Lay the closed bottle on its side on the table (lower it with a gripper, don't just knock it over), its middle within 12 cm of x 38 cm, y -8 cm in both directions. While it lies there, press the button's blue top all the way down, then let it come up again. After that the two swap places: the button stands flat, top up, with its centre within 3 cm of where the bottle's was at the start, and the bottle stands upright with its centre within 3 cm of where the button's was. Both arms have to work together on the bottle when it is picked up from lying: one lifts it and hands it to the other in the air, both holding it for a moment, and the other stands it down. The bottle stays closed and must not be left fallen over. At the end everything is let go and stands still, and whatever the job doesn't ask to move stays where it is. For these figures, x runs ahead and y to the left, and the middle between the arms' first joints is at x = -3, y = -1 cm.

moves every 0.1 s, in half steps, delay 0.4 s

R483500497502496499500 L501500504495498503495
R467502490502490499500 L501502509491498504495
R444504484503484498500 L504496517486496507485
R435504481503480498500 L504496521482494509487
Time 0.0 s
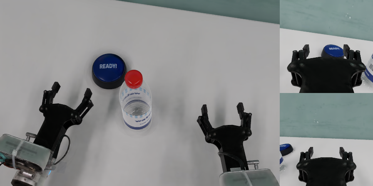C565 R540680320493508599400493493070e557665176 L461679332533509594407520531070e421659193

R432506480503480498500 L506490520484494508491
R433506479503482498500 L506492520483494507486
R429508480503480498500 L505492523481494508487
R429506480505480497500e513498506 L505490523482494509491
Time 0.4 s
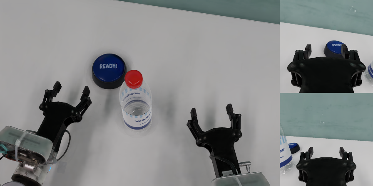C565 R530680318483505598402494483070e557665175 L460681335529522593405518525056e421659196

R430506482505480497500e513498508 L507490524482494509486
R433504482503480498500 L507494522482496509487e505494547
R444504484503484498500 L506492520486496507492e503492544
R459502489503488498500 L503494515488496508500
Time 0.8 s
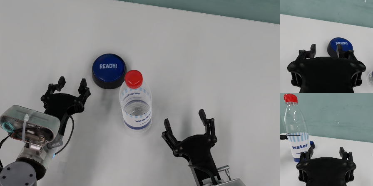C565 R517681314470502595405497470070e558665175 L460681338522537590403515518042e423659202

R466502492502490499500 L505496518484496508487
R471500493502492499500 L506498520481496508487
R475500495502494499500 L505494523484494508491
R483500497 L504496514491496504500
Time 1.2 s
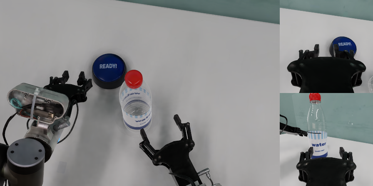C565 R506681311460501591409498460070e559665176 L461681341517548586402511513030e425658209

R493500500 L506496513491498504490
L502500513486496507490e506484542
L505496518486496507494e509480549
L505494518488498508500
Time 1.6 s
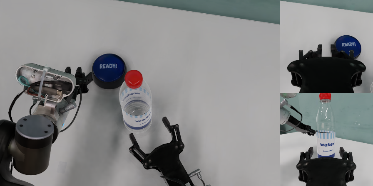C565 R501681309455500589411500455070e559665177 L461681345511559580401507508017e428656218

L503498515487496506496
L506498513489496505500
L504496509494498502500
L501496504e495494511
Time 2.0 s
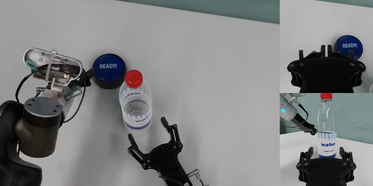C565 R501681310455500589411500455070e559665177 L461682347505567574400502505005e431653225

hold
hold
hold
hold
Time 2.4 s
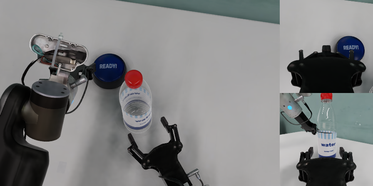C565 R501681310455500589411500455070e559665177 L462682348503571570400502503000e433651230

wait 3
R493500512
R488500525
R483498535
R484500537
R484500534
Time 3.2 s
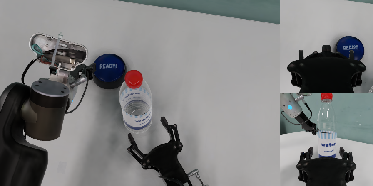C565 R500681310455500589411500455070e558665179 L461682348503571570400501503000e432651230

R487502528e503498534
R490502521e508496531
R494502513
R498500511
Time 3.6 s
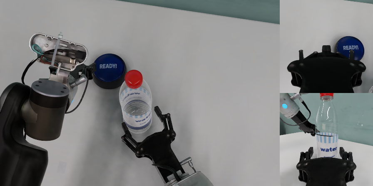C565 R497681317455500589411500455070e556666185 L461682348503571570400501503000e432651230

R496500512
R494500513
R494500513
R494500513e510496522
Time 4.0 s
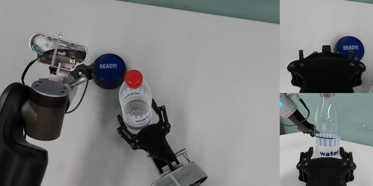C565 R495681320455500589411500455070e555665189 L461682348503571570400501503000e432651230

R497500509500500500468e513496516
R499500503501498497468
R502502499500498500479
R502502499500500500484
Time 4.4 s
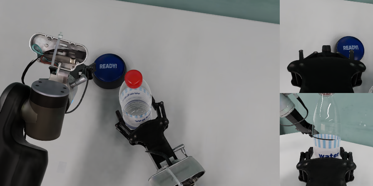C565 R494681323455500589411499455070e555665191 L461682348503571570400501503000e432651230

R502502499500500500484
R502502499500500500484
hold
hold
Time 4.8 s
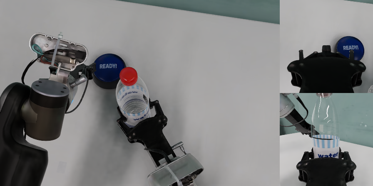C565 R494681323454500589411500454055e557665193 L461682348503571570400501503000e432651230

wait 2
R504480495499500498490
R506458491498498497490
R513442480494494484490
R519434471492490474490
R528448470493486471490
R531464475493486471490
R541482482492488469490
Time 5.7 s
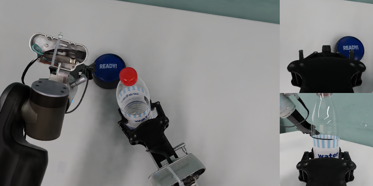C565 R495678321453507588412503452055e561664191 L461682348503571570400501503000e432651230

R542482487492488469490
R543486488492486469490
R540486488492486469490
R540488488491486468490
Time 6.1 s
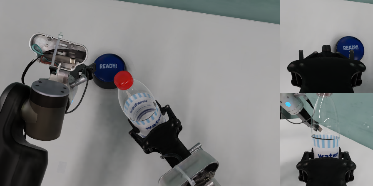C565 R501675314448527581420517443055e573661190 L461682348503571570400501503000e432651230

R539488486492486467490
R542488487492486467490
R539492486491486468490
R541492490491486468490
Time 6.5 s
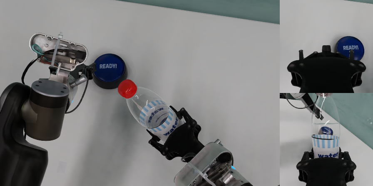C565 R510677310449547572431528433055e584655195 L461682348503571570400501503000e432651230

R541492490491486468490
R541492490491486468490
R540494488491486468490
R539498491491486468490
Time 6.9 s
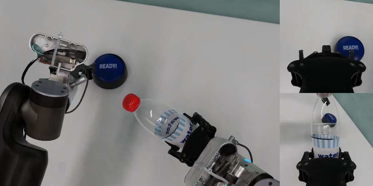C565 R519678306455565561447535423055e593647201 L461682348503571570400501503000e432651230

R538504492491486468490
R538510492491488468490
R538514492490488466490
R535518491490486466490
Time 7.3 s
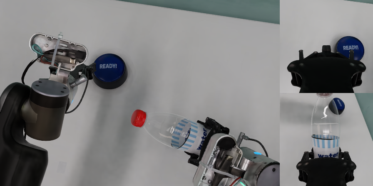C565 R527680302466579550464538415055e599637208 L461682348503571570400501503000e432651230

R534518494491486468490
R519508499495492482490
R513506501496494483490
R516510499495492482490
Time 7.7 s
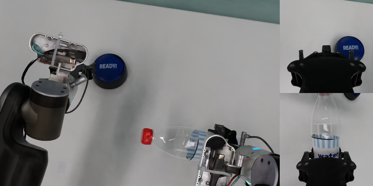C565 R535685299482590540481536409055e602630215 L461682348503571570400501503000e432651230

R516512499495492482490
R511504502497496488490
R502504503498498494490
R503506505502498496490e501484512
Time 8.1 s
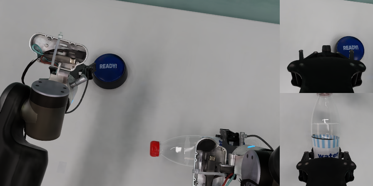C565 R539689297493594533492533406055e601625220 L461682348503571570400501503000e432651230

R503510505502498496490e502482511
R508508504501498494490
R506506506499500496490
R501504504
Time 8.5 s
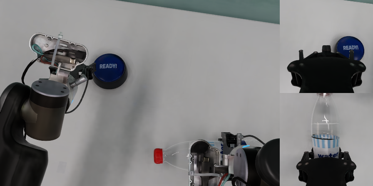C565 R540691296498595531497531405055e600623223 L461682348503571570400501503000e432651230

R499500506
R499496506
R498496504
R498494504
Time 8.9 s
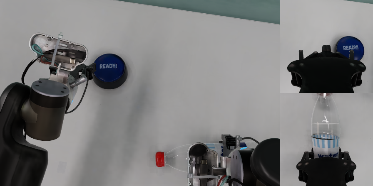C565 R542694296500595530498530405055e600621224 L461682348503571570400501503000e432651230

R498494504
R499494506
R499496506
R499496506
R499494506
R499494506
R498494504
R498494504
R499494506
R499496506
R499496506
R499494506
R499494506
R499494506
R498494504
R498494504
R498496504
R499496506
R499496506
R499496506
R498496504
R498496504
R498496504
R498496504
R498500504
R499502503
R498508501
R498512501
R498512501
R500516500
R499518498
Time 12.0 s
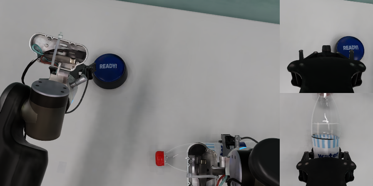C565 R542695296500595530498530405055e600622224 L461682349503571570400501503000e432651230

R499518496
R500500500500500500490
R500500500
hold
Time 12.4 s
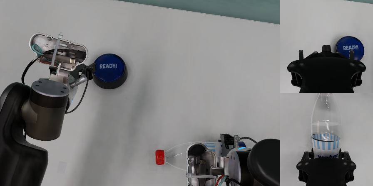C565 R542696298500595532498532405055e600623224 L461682349503571570400501503000e432651230

hold
hold
R499502498500500500515
R499502498500500500515
